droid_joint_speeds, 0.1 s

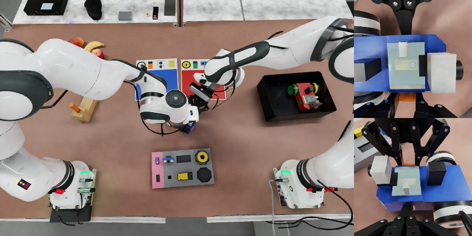R joints 5 42 38 -117 29 138 -125, 309 -47 43, -54 46 -71, 65 76 -1, 1. L joints -30 30 -34 -126 35 148 -49, 230 23 40, 3 -2 -100, -67 -75 -1, 29. Camera -56 18 936, 36 1 -93, 0 -100 -2

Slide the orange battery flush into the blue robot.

[0.00, 0.00, 0.00, 0.00, 0.00, 0.00, 0.00, 1.00, 0.00, 0.00, 0.00, 0.00, 0.00, 0.00, 0.00, 1.00]
